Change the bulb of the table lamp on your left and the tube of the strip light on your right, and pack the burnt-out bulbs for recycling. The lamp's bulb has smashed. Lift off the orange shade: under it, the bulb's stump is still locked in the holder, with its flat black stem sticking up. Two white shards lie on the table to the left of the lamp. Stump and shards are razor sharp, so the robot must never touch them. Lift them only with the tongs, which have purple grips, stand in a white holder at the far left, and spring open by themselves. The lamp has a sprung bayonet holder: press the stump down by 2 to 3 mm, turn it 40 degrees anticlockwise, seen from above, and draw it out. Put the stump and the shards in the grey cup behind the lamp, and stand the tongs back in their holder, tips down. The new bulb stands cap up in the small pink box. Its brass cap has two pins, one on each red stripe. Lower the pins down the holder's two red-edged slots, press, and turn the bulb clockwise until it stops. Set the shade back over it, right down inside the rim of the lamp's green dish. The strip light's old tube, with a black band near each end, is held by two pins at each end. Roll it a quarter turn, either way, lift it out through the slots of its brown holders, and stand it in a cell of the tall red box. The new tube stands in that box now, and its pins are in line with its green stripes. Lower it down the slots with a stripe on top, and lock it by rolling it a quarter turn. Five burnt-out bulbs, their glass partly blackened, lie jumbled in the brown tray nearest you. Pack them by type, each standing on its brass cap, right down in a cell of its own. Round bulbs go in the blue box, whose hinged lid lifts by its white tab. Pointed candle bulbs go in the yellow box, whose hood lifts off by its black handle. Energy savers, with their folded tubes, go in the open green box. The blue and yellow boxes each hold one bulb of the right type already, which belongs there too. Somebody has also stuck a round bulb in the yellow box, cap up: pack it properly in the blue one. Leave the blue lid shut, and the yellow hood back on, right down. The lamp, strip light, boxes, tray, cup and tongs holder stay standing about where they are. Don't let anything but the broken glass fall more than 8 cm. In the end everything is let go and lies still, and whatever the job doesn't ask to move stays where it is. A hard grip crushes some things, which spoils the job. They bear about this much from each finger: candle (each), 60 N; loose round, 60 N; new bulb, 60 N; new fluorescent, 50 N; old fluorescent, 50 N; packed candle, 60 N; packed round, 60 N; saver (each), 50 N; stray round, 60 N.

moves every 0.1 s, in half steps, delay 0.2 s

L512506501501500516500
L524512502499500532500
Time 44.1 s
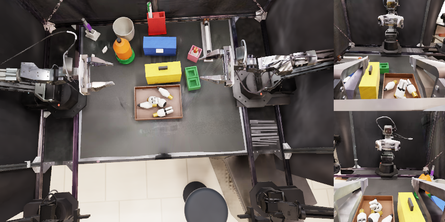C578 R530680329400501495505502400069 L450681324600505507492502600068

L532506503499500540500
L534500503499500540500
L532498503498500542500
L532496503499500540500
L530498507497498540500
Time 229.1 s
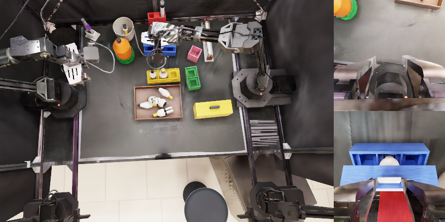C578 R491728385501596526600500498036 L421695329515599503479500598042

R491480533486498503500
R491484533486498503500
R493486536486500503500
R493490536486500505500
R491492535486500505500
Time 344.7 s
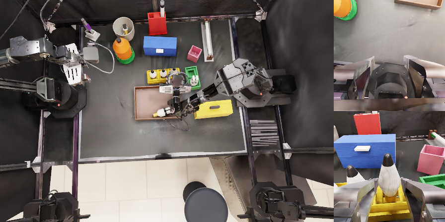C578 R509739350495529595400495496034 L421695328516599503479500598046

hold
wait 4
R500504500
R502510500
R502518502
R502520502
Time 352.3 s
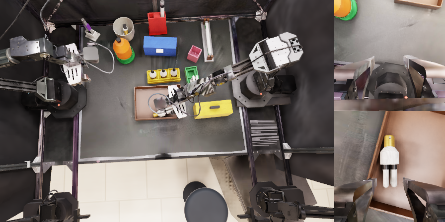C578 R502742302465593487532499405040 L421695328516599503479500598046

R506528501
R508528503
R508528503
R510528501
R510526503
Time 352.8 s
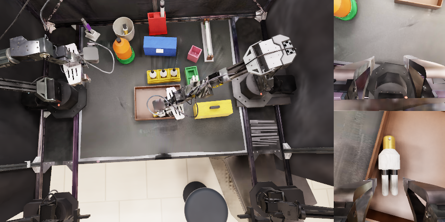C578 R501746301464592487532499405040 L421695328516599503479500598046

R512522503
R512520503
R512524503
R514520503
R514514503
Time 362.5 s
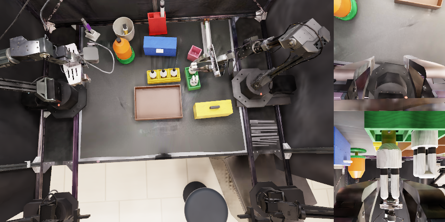C578 R530728351408535484482500598027 L421695328516599503479500598046

R500512498
R500512498
R500510498
R500504498
hold
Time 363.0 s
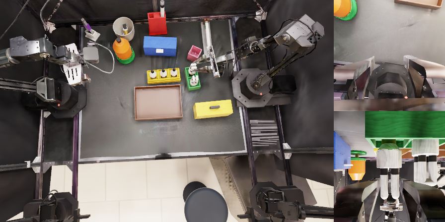C578 R530731351408535484483500598027 L421695328516599503479500598046

hold
hold
R500506498
R500512498
R500514498
R498514498
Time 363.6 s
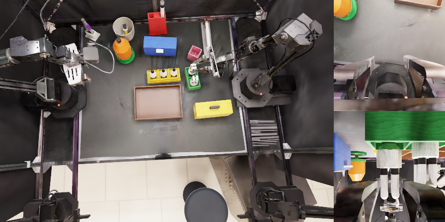C578 R530732351408535484482500598027 L421695328516599503479500598046

R498508498
hold
R500500496500500500514
R500500496500500500512
R500500496500500500510
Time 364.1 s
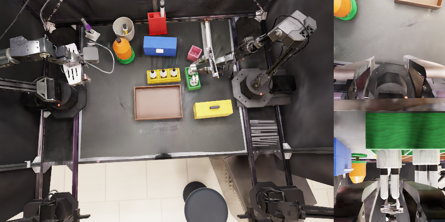C578 R529734351408535484483500599028 L421695328516599503479500598046

R500500496
R500500496
R500500496
R496474498502496502500
R494448499506496505500
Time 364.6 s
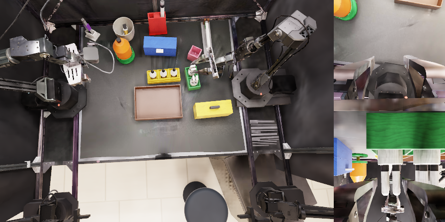C578 R530734351408535485484500599038 L421695328516599503479500598046

R496432500510494503500
R498424500512492503500
R502444496518482504500
R505462492526472504500
R509478493528468504500
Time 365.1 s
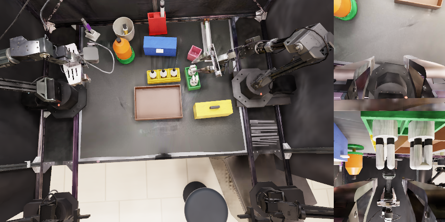C578 R530722348409535479476496597038 L421695328516599503479500598046

R509482493528466504500
R509484493530466505500
R509484493532466507500
R509484493532464507500
R509484493530464507500
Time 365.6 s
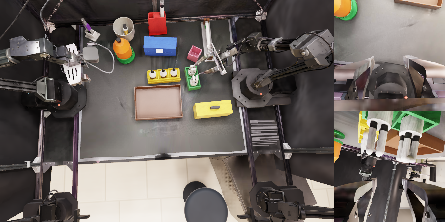C578 R534720342416539462451477584038 L421695328516599503479500598046

R506486495530466507500
R507486493530466507500
R507486493532464507500
R507486489532462507500
R505488488532462507500
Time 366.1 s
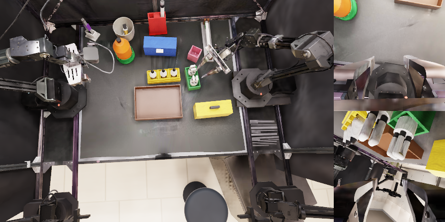C578 R537719337428546448431462562038 L421695328516599503479500598046

R505488486530462507500
R505488486531462509500
R505488486531464509500
R503488488531464509500
R503488488531464509500
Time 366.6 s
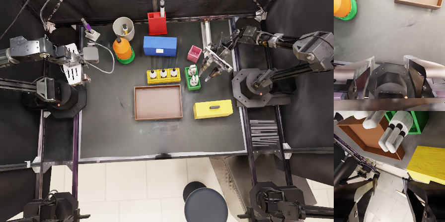C578 R540718331443556439419450530038 L421695328516599503479500598046

R503488488531462509500
R501488490531462509500
R501490490531462509500
R501490490529464511500
R499488490529464511500
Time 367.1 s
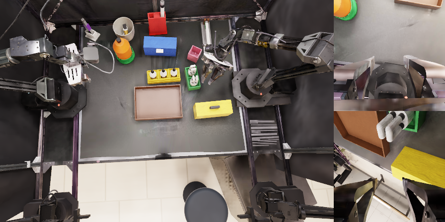C578 R544718326460567437416446495038 L421695328516599503479500598046

R499488490531464511500
R499488486531462511495
R495488488531462511495
R493488487529464513500
R493486487529464513500
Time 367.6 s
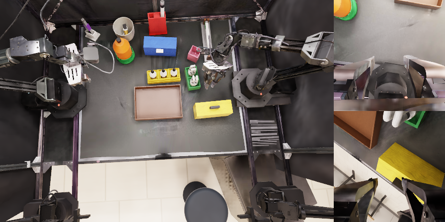C578 R548718321477578442424448461034 L421695328516599503479500598046

R493486487529464513500
R493488487529464513500
R491486485529464513500
R491486485529464513500
R489486483527466512500
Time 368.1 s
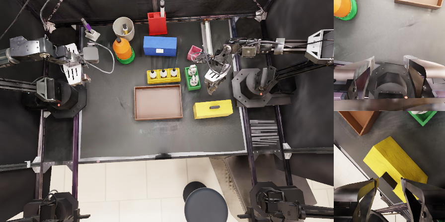C578 R551719316490588453442457431034 L421695328516599503479500598046

R487486483527466512500
R487486483527466512500
R488488481527464512500
R488490479527464510500
R488494479525464510500
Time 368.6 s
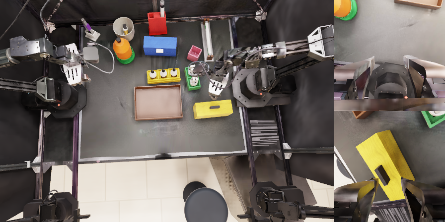C578 R554719311498595470466472410034 L421695328516599503479500598046

R488492477525464510500
R488490475525464510500
R488488475523466512500
R488488475523466512500
R488492479519472510500
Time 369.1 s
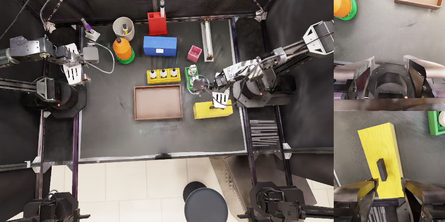C578 R556720307502599488492488401034 L421695328516599503479500598046

R486498479515478509500
R485502485507488507500
R485504489501496506500
R485506491497500506500
R487508493
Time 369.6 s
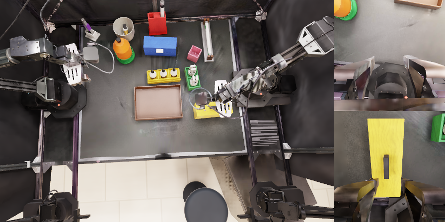C578 R558722304501600501511501401034 L421695328516599503479500598046

R491512493
R493510493
R491504493
R491500493
R488498495
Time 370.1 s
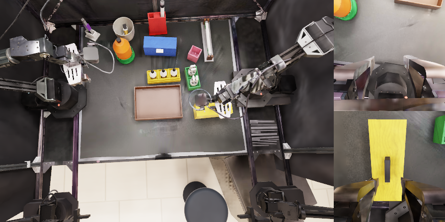C578 R558724303501600500511500401034 L421695328516599503479500598046

R488498495
R488498495
R488498495
R490496497
R492496497
R494496497
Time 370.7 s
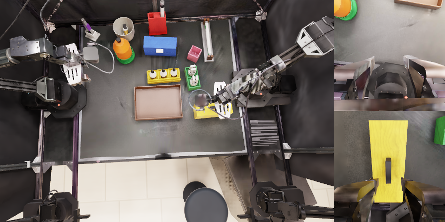C578 R557724303500600500511500401034 L421695328516599503479500598046

R494496497
R494496497
R494496497
R498498498
R498498500
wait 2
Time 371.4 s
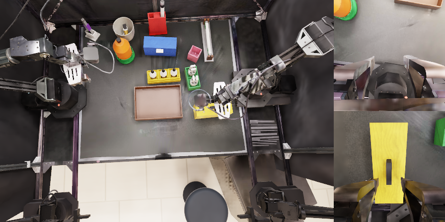C578 R556724303499600500510500401034 L421695328516599503479500598046

R500514500500500498500
R500526500
R502528500
R506528503
R511530507
R511530507
R511528507
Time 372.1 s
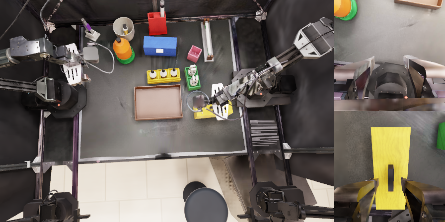C578 R555728302498600499511499401034 L421695328516599503479500598046

R511526507
R511526507
R511524507
R511516507
R511512507
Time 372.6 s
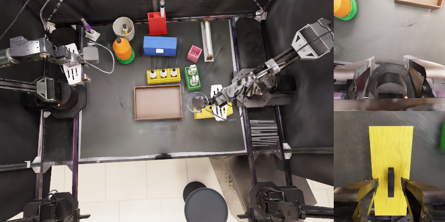C578 R555731302498600499511499401034 L421695328516599503479500598046

R513512507
R511510507
R511510507500500496467
R508506505500500498467
R506504505500502498481
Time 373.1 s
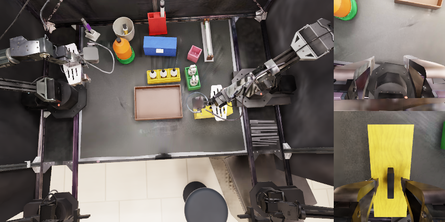C578 R556732302499600499511500401020 L421695328516599503479500598046

R504502502500502500491
R502502502500500500491
R502502502500500500491
hold
hold
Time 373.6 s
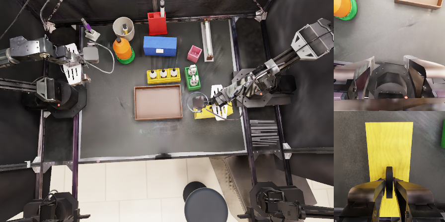C578 R556732302499600499510499401010 L421695328516599503479500598046

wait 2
R494468499498500502491
R486436499498500504491
R465410511497500506491
R444398521495500510491
R431394536497502506491
R426390544
R419390551
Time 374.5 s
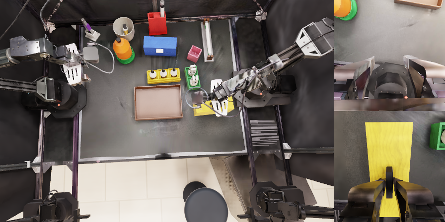C578 R553721306500600499511499401010 L421695328516599503479500598046

R413394555
R415418555
R419438551
R428452546500502504491
R428464546
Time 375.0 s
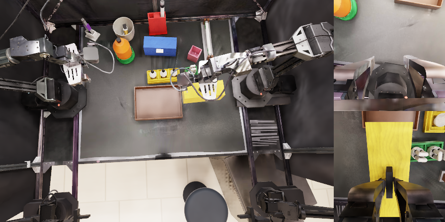C578 R536702318500600499511499401010 L421695328516599503479500598046

R424472548
R445478535499502506491
R445480535499502508491
R436480541499500508491
R430482546499500506491
